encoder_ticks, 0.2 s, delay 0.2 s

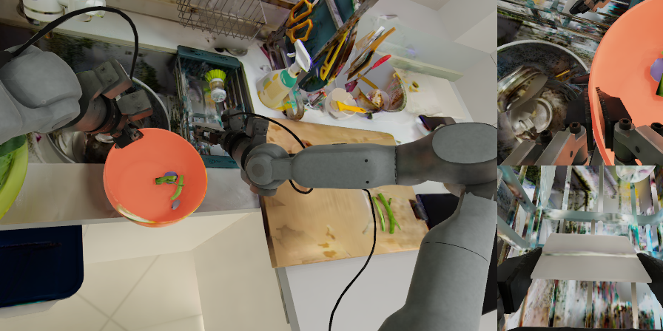R joints -134 -56 61 102 136 18 33, 609 -202 154, 68 0 -74, 0 -100 0, 84. L joints 126 49 -76 -102 -90 18 18, 513 26 272, 23 -58 -78, -93 -38 0, 6. Camera 153 199 918, 35 -51 -78, -20 -86 47
519,1408,2738,3208,3601,2247,2427,84,3483,2609,1180,890,1025,2255,2248,6

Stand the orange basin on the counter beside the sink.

517,1408,2740,3207,3600,2249,2427,97,3483,2612,1182,890,1025,2259,2244,40
